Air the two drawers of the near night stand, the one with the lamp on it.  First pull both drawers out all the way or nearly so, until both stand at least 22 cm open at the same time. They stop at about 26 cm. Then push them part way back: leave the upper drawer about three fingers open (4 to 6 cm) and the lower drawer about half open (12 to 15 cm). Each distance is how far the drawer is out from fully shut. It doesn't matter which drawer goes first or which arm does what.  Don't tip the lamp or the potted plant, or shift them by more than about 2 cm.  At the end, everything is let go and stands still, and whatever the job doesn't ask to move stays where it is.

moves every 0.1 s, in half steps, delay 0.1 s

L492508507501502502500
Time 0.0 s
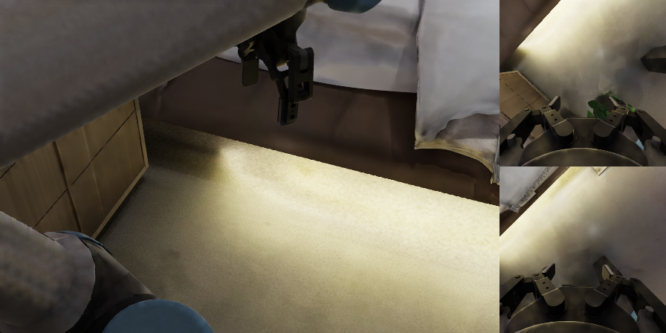C543 R626605351500600499546499411085 L507607393497600498548500412085

L485518513499504504500
L465544533499512511500
L450562546499516515500
L428586562498522520500
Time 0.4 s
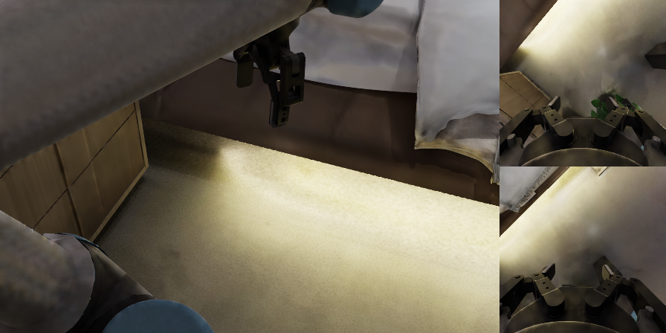C543 R626605351500600499546499411085 L503611397493600498544501410085

L420596569497524522500
L413606575497526524500
L415604575497526524500
L415604575497526524500
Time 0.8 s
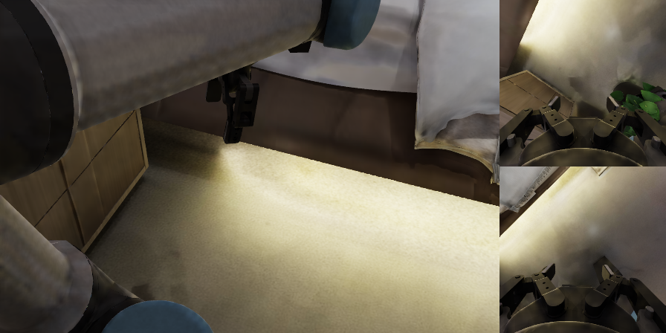C543 R626605351500600499546499411085 L490628410480598500529506404085

L415602573497528524500
L413604575497528524500
L415604573497526524500
L413604573496526525500
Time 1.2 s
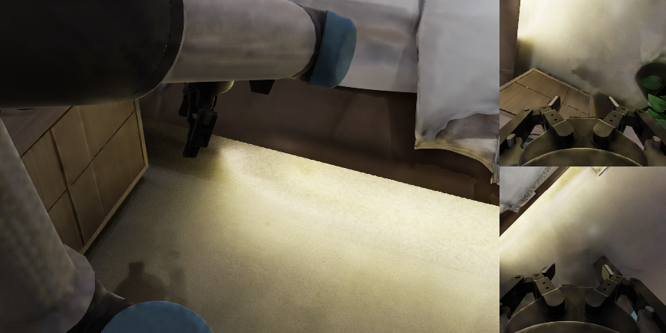C543 R626605351500600499546499411085 L475646424466594504511508401085

L415604573496526525500
L413604573496526525500
L415604573497526524500
L414604571497526524500
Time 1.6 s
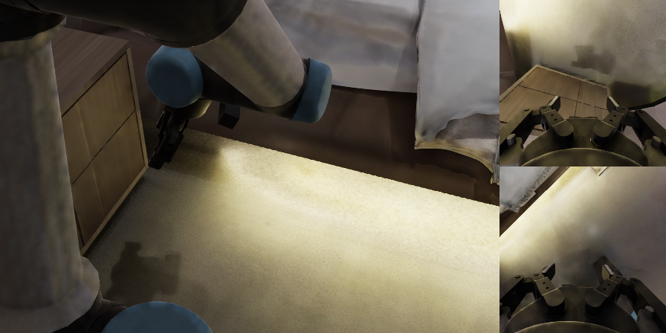C543 R626605351500600499546499411085 L460664439453588509494507400085

L415602573497526524500
L418598571497526524500
L420596569497526522500
L433582558498522520500
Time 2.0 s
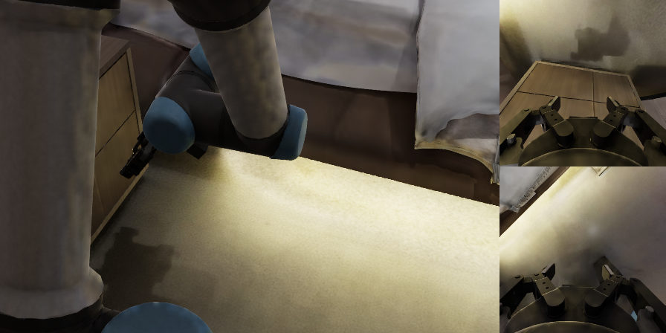C543 R626605351500600499546499411085 L445682452443580517477504403085

L442570549497518516500
L462546532497510511500
L473532520498508507500
L487514506
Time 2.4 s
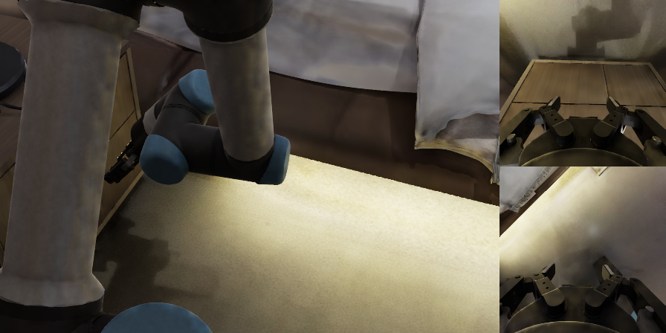C543 R626605351500600499546499411085 L435693461437575523466501406085

L494506500
L497502497
L497502497
L497502497
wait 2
L492510501
L486516503
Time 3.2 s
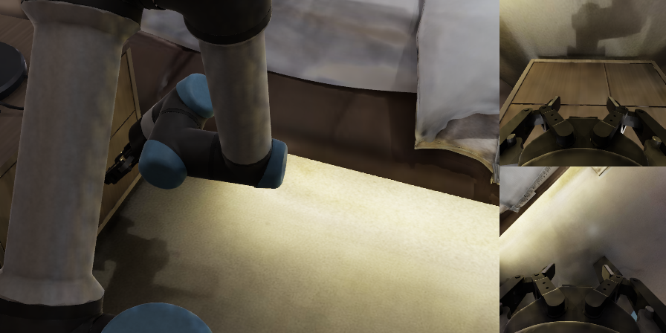C543 R626605351500600499546499411085 L434694461437574523465500406085

L467536509
L456550513
L450556515
L456550513
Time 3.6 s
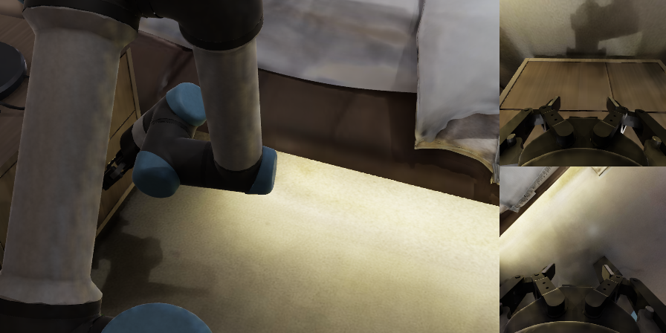C543 R626605351500600499546499411085 L428701463437574523465500406085

L469536508
L479526507
L492512503
L496504501
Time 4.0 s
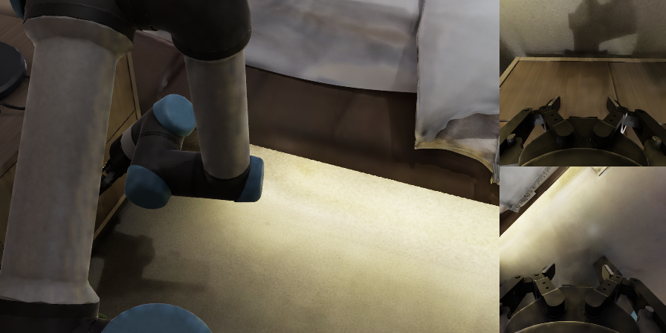C543 R626605351500600499546499411085 L423707465437574523465500406085

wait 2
L498500501
L496500501
L494500502
L497500503
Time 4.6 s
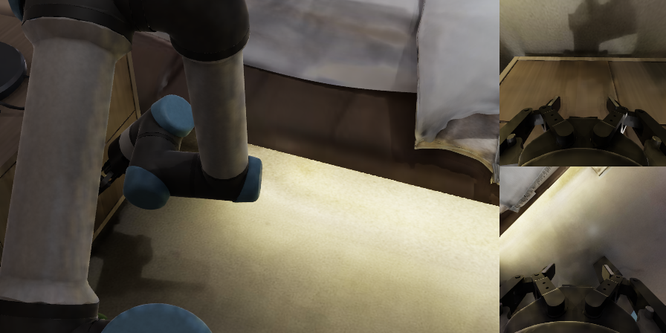C543 R626605351500600499546499411085 L422707465437574523465500406085

L497500503
L497502503
L494502502
L494502502
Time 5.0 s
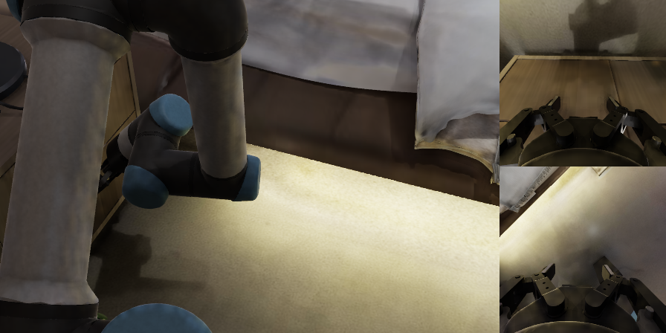C543 R626605351500600499546499411085 L422707465437574523465500406085

L494500502
L494502502
L494502502
L494502502
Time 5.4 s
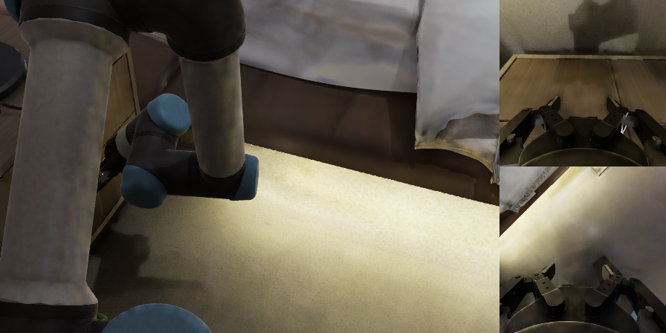C543 R626605351500600499546499411085 L421707465437574523465500406085

L495500504
L493500504
L493500504
L500500500
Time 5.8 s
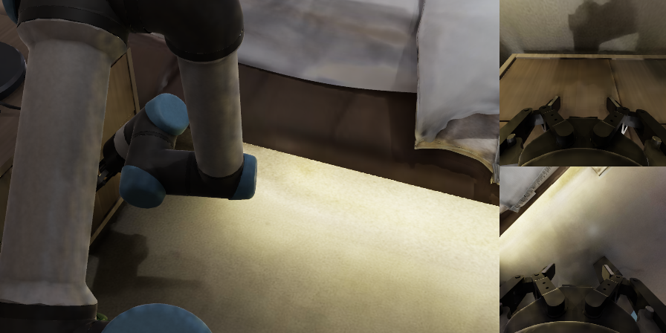C543 R626605351500600499546499411085 L420707466437574523465500406085

L500500500
hold
hold
L531496492499500498500
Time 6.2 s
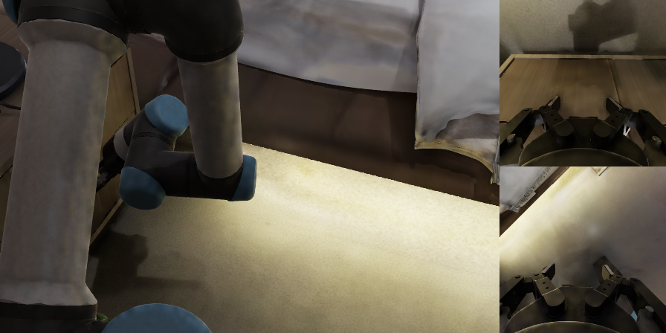C543 R626605351500600499546499411085 L420708465437574523465500406085

L563494481499500496500
L595492470498500494500
L601492468498500494500
L584478474497500491500
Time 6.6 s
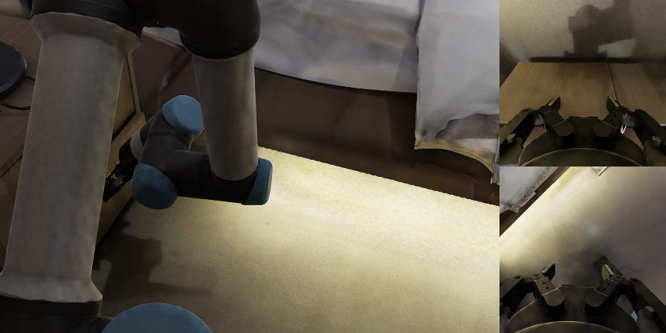C543 R626605351500600499546499411085 L431707462439576522465500406085

L561464482496500489500
L525440494496500487500
L508426497495500485500
L494434502496500487500
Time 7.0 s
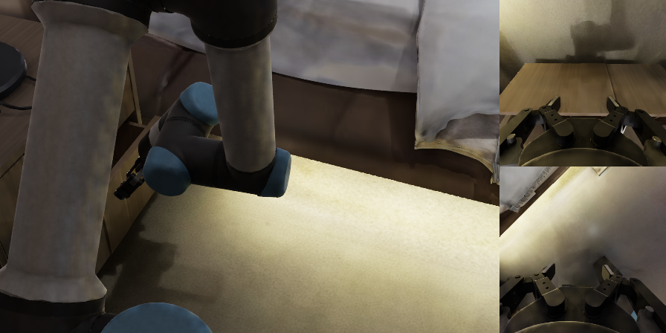C543 R626605351500600499546499411085 L440700458444581520465499406085

L496454501497500491500
L499480503
L501490502
hold
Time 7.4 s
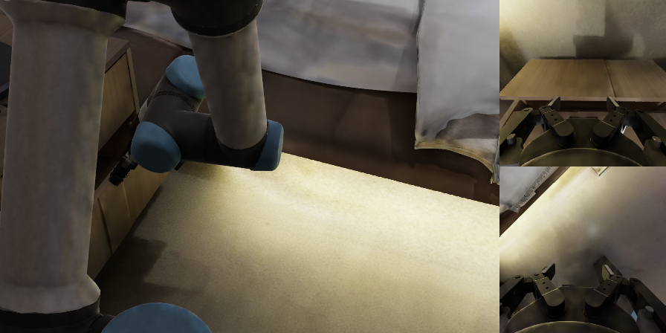C543 R626605351500600499546499411085 L440693459449584518465500406085

hold
L489498506
L476498510499500498500
L448502520498500494500
L429504526497500492500
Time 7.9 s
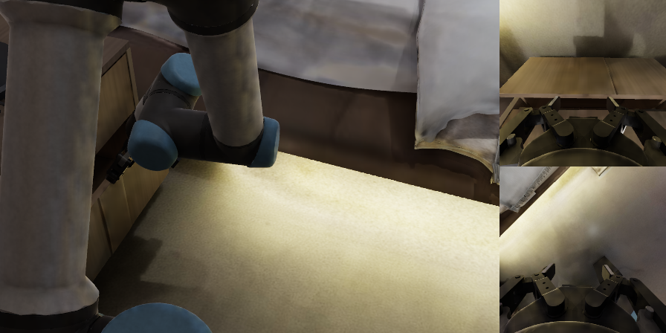C543 R626605351500600499546499411085 L437692460449584518465500406085

L432516523497500492500
L447526518
L473540509
L487546504
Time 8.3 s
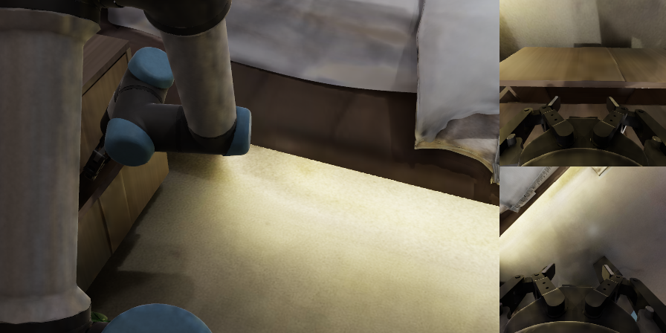C543 R626605351500600499546499411085 L426695464453586517465500406085

L509542495
L520536491
L541520484
L554512480
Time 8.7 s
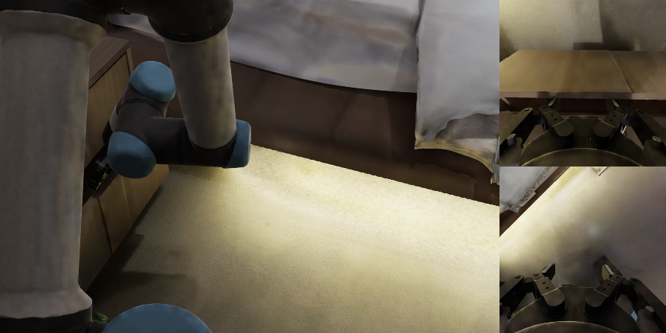C543 R626605351500600499546499411085 L428701463453586517465500406085

L582504468
L601502462
L616502455
L618502454
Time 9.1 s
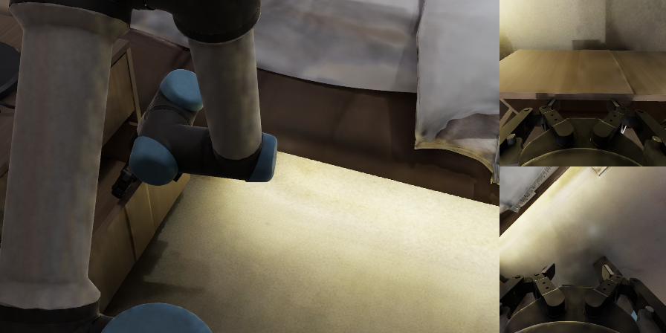C543 R626605351500600499546499411085 L442702458453586517465500406085

L605500461
L595500464
L573500472
L561500475
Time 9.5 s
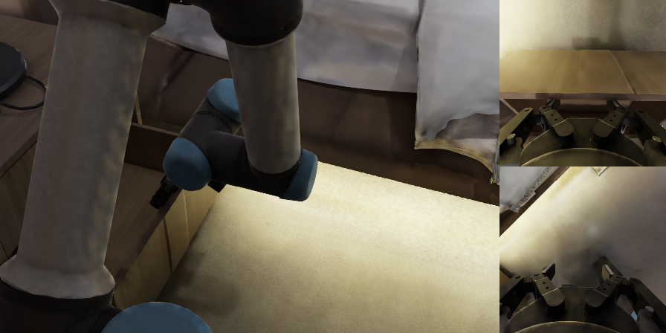C543 R626605351500600499546499411085 L461702451453586517465500406085

L539500483
L528500489
L513500494
L507500496
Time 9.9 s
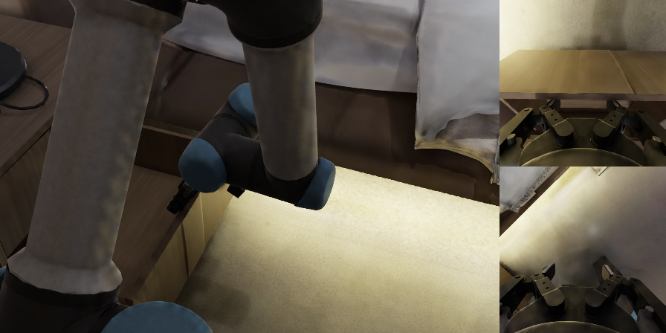C543 R626605351500600499546499411085 L468702449453586517465500406085

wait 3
L492492503
L483486506
L457464516502500506500
L438450523503500509500
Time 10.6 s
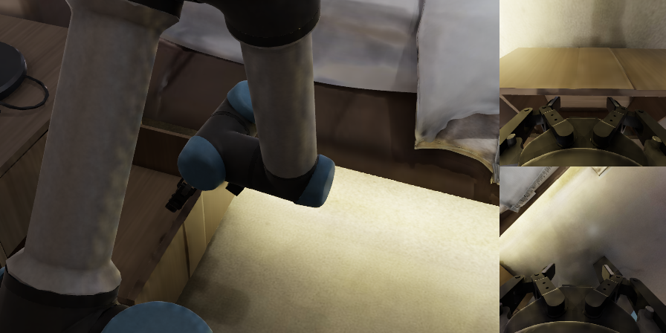C543 R626605351500600499546499411085 L466700449452586517465500406085

L412426534505500515500
L399418538507500515500
L389410541508500516500
L389410541506500517500
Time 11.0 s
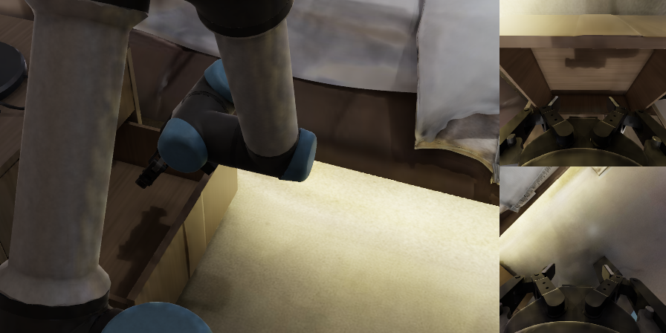C543 R626605351500600499546499411085 L451688455445581520465500406085

L393418540506500517500
L395426539505500515500
L410448532505500509500
L423460528
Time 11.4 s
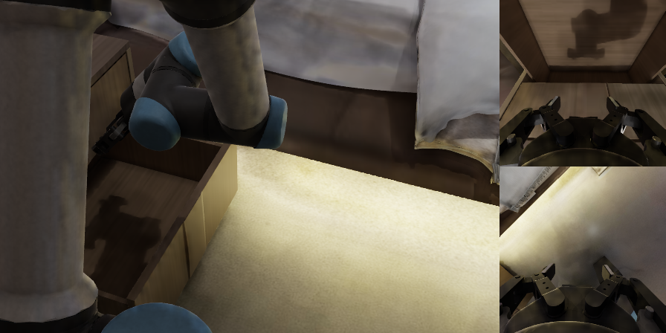C543 R626605351500600499546499411085 L432674462438575523465500406085

L449480519
L465488514
L485498507
L492500503
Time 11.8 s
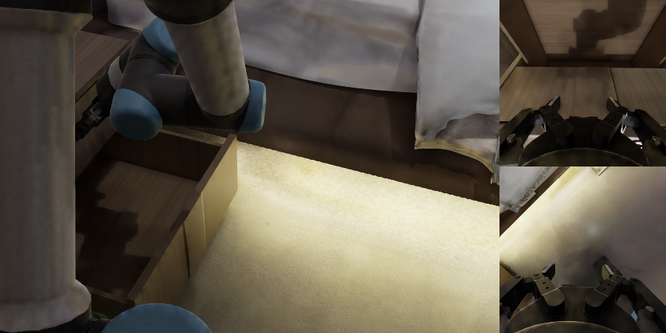C543 R626605351500600499546499411085 L423670465437574524465500406085

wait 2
L496502501
L494502502
L494500502
L494500502
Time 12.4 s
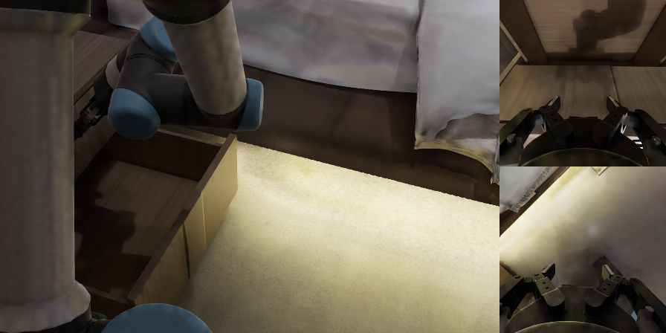C543 R626605351500600499546499411085 L422670465437574524465500406085

L494500502
L492500503
L492502503
L493502504
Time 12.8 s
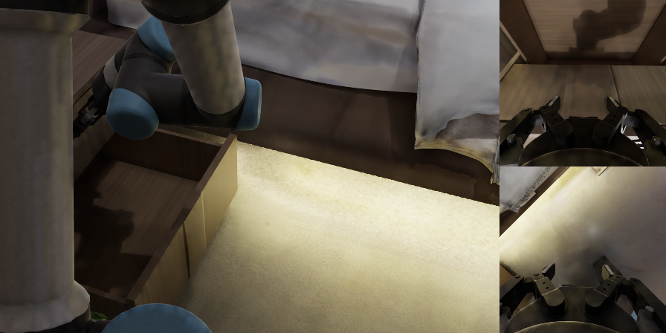C543 R626605351500600499546499411085 L422670465437574524465500406085

L495502504
L494500502
L492500503
L492500503
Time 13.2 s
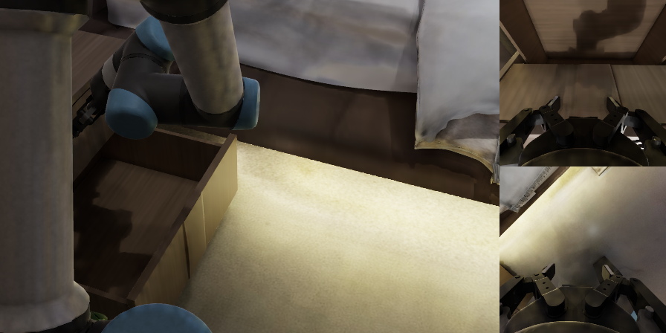C543 R626605351500600499546499411085 L421670466437574524465500406085

L491500503
L492500503
L491500503
L500500500
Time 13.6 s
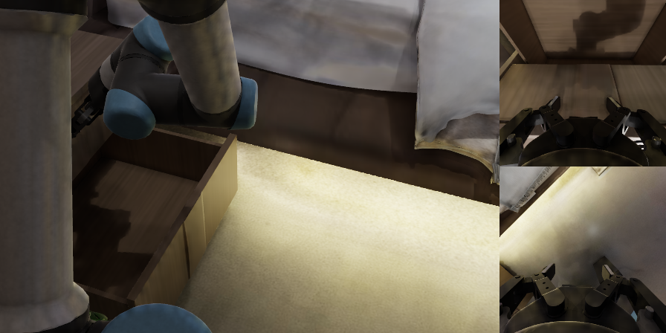C543 R626605351500600499546499411085 L420670466437574523465500406085

L500500500
hold
L497498503
L497498503
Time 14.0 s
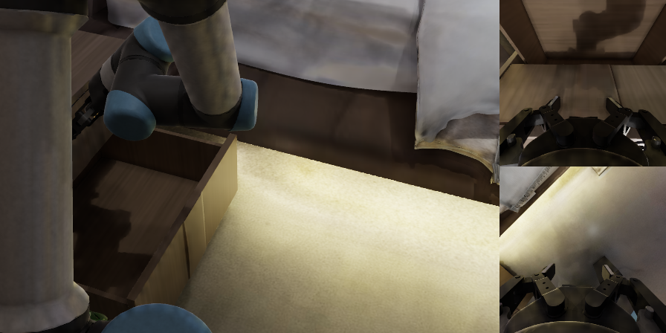C543 R626605351500600499546499411085 L420671466437574523465500406085

L528496491499500498500
L561494480499500496500
L592492467498500494500
L598492465498500494500
L579478472497500491500
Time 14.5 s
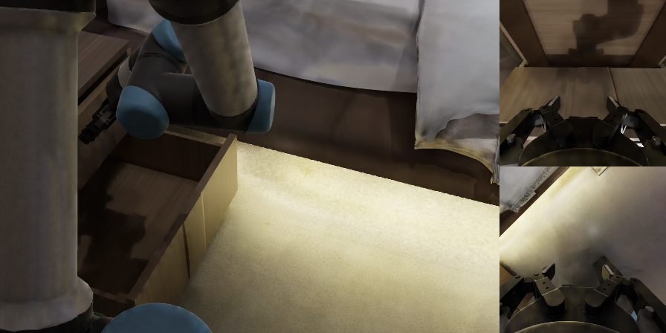C543 R626605351500600499546499411085 L431670462439576522465500406085

L555462482496500489500
L521440493496500487500
L506426500495500485500
L495436504496500487500
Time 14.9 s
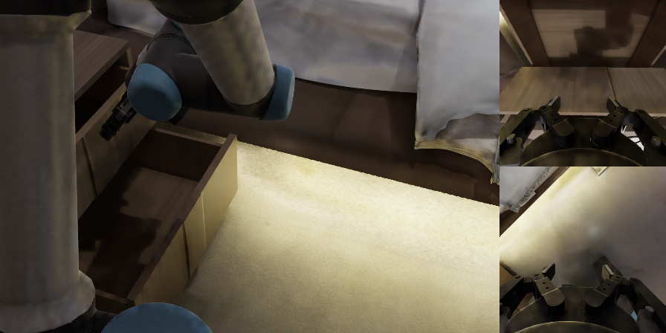C543 R626605351500600499546499411085 L440663458445581520465500406085

L495454504497500491500
L496480501
L498488501
hold
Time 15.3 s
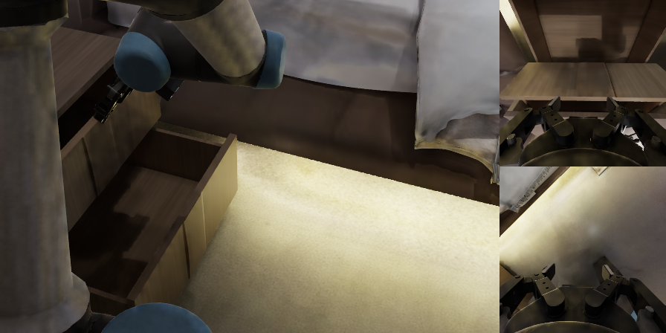C543 R626605351500600499546499411085 L439656459449584519465500406085

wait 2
L487498504
L475500508499500498500
L448502520498500494500
L429504526497500492500
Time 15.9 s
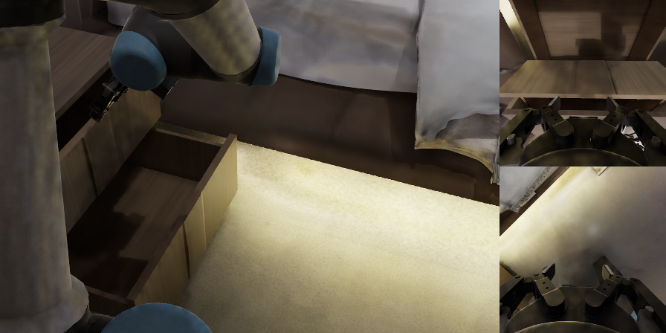C543 R626605351500600499546499411085 L437655460450584519465500406085

L430514525498500494500
L448524520499500496500
L474538511
L487546506
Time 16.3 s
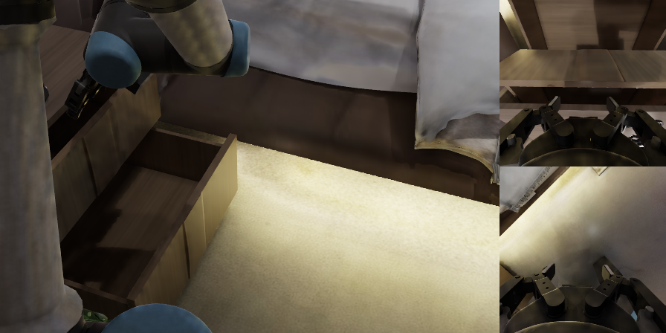C543 R626605351500600499546499411085 L426658464453586518465500406085

L508542497
L520536491
L541520484
L554512480
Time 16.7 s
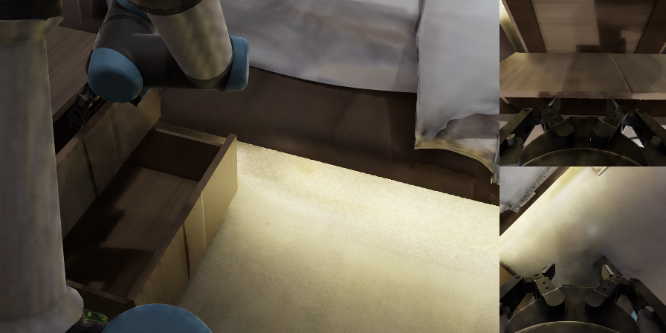C543 R626605351500600499546499411085 L427664463453586518465500406085

L583504470
L599502463
L616502457
L616500457
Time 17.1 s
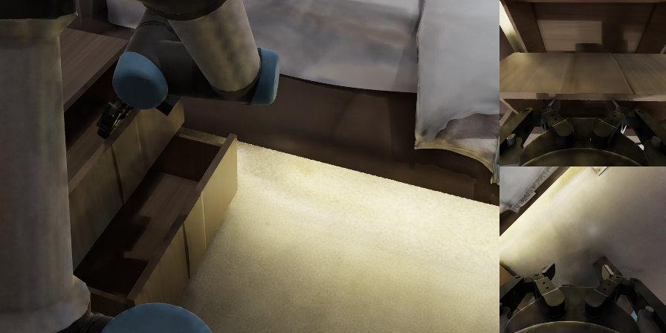C543 R626605351500600499546499411085 L442665458453586518465500406085

L607500460
L595500464
L575502471
L561500475
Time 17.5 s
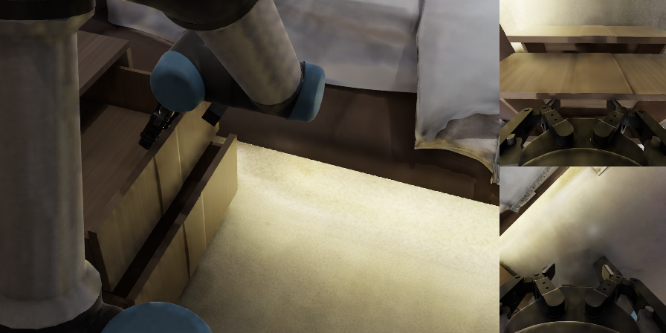C543 R626605351500600499546499411085 L460665451453586518465500406085

L539500485
L528500489
L511502494
L505502496
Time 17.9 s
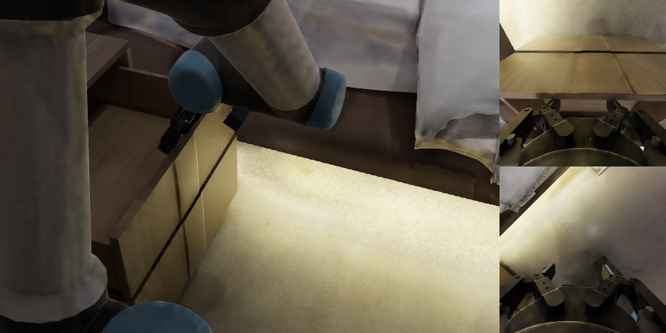C543 R626605351500600499546499411085 L468665449453586518465500406085

hold
hold
L499488498
L496474501
L498454501501500502500
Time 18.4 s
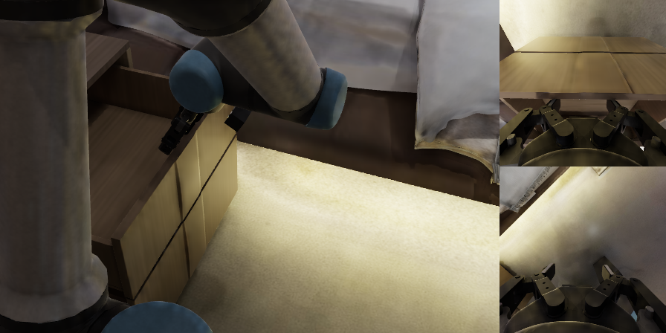C543 R626605351500600499546499411085 L468664448453586518465500406085

L503446501
L527456491503500508500
L549474484503500509500
L574494475504500513500
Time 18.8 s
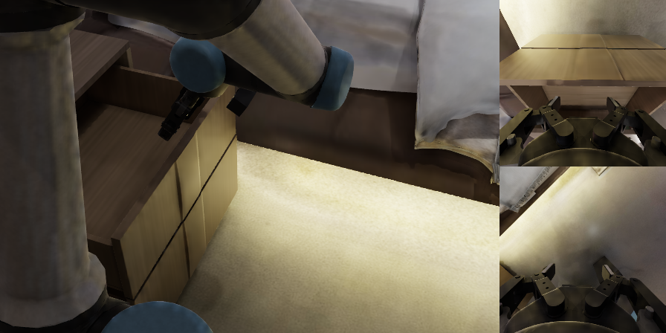C543 R626605351500600499546499411085 L470656447451585518465500406085

L580502473504500511500
L563526479506500513500
L539544485506500513500
L513572494505500515500
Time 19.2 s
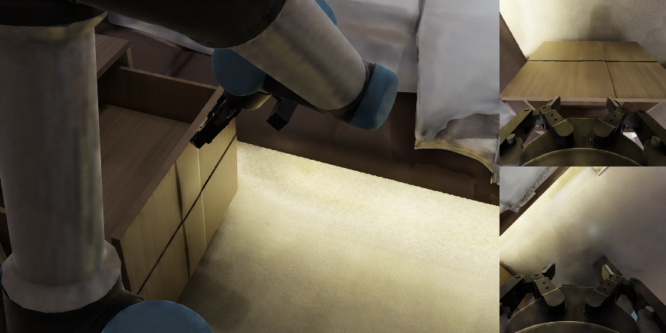C543 R626605351500600499546499411085 L482658443444580521465500406085

L504586499505500515500
L483574506504500511500
L472550509503500508500
L454520515
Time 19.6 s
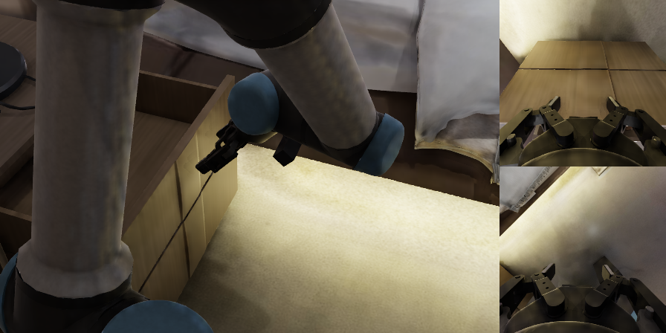C543 R626605351500600499546499411085 L482671443438575523465500406085

L449510519
L429502526
L413502531
L400502535
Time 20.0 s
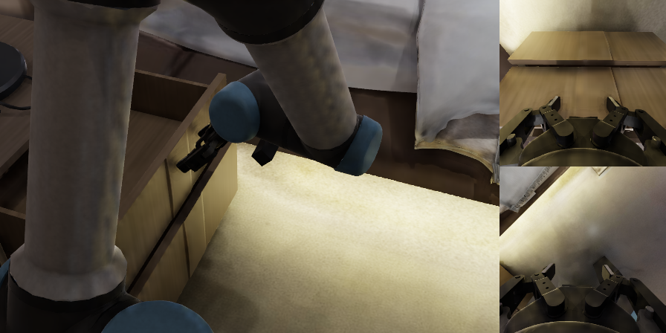C543 R626605351500600499546499411085 L472672447437575523465500406085

L398502536
L399502538
L401502537
L408502535
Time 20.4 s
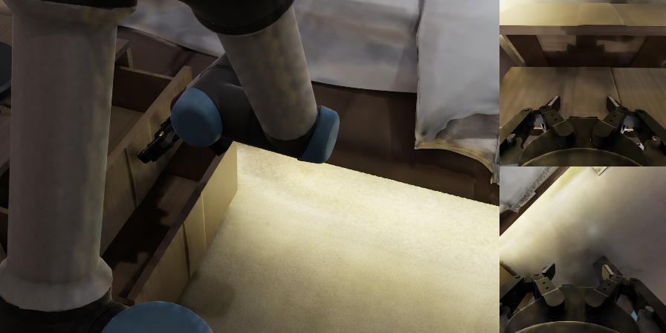C543 R626605351500600499546499411085 L454673453437575523465500406085

L415502530
L429500526
L438500523
L453502518
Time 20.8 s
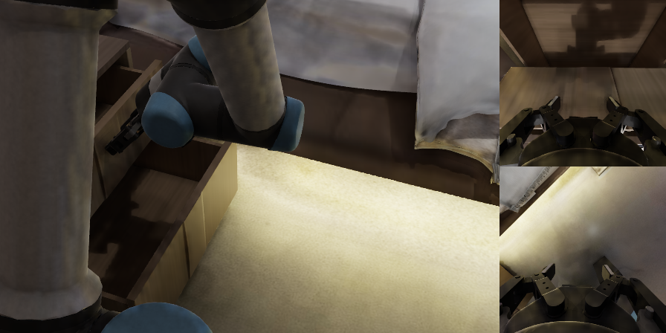C543 R626605351500600499546499411085 L440673459437574523465500406085

L461502515
L474502511
L482500508
L491502503
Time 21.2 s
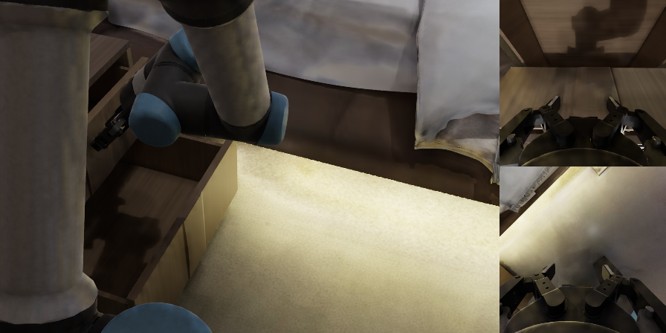C543 R626605351500600499546499411085 L434673461437574523465499406085

L494502502
hold
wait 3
L511504496
L523508492
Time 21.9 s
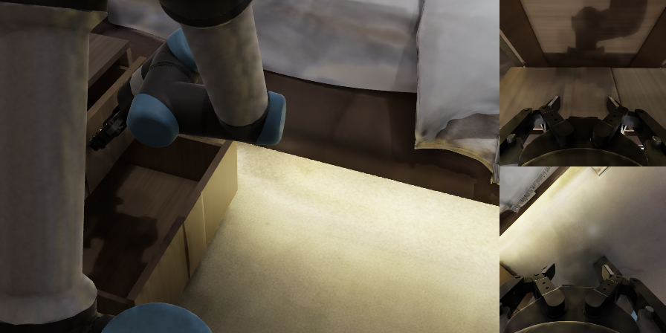C543 R626605351500600499546499411085 L433673461437574523465500406085

L556518479
L581526471
L616538457
L632542452
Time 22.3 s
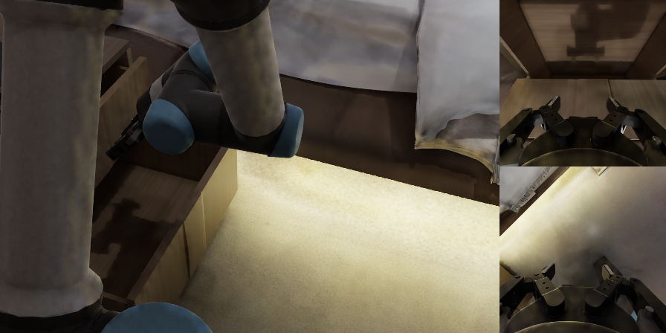C543 R626605351500600499546499411085 L443677457437574523465499406085

L644546446
L645546447
L633544451
L620544456
